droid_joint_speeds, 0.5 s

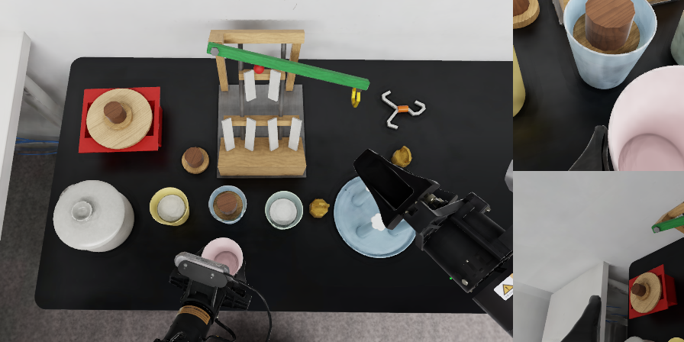R joints 22 49 -51 27 26 31, 260 -140 471, 78 54 -32, 7 -58 -81, 82. L joints -75 109 -23 -60 -44 5, 198 54 105, 67 -28 -68, -34 -94 5, 73. Camera 149 -6 859, 28 -1 -96, -2 -100 0

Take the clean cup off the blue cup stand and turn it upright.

[-0.35, 0.02, -0.06, -0.30, 0.30, -0.25, 0.18, 0.00, 0.01, 0.02, 0.02, -0.02, -0.01, 0.38]
